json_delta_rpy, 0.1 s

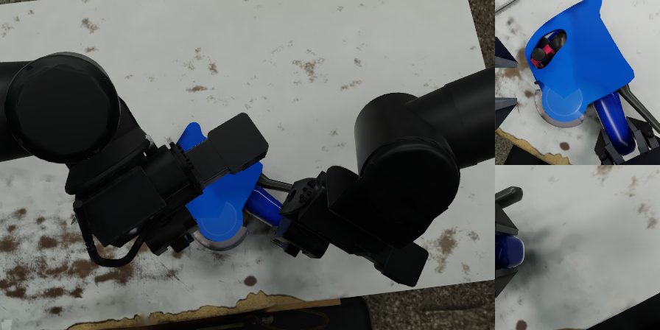R 250 -46 44, 14 20 -97, -82 57 0, 31. L 256 105 123, 0 0 -100, -89 -45 -1, 31. Camera 156 22 758, 24 -3 -97, -13 -99 0

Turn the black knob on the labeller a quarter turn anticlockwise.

{"right": {"position": {"x": -3.7, "y": -6.4, "z": -1.3}, "rotation": {"roll": 0.4, "pitch": 0.2, "yaw": 4.2}, "grip": 0.00}, "left": {"position": {"x": -4.7, "y": -6.6, "z": -1.1}, "rotation": {"roll": -0.3, "pitch": -0.2, "yaw": -1.4}, "grip": 0.30}}
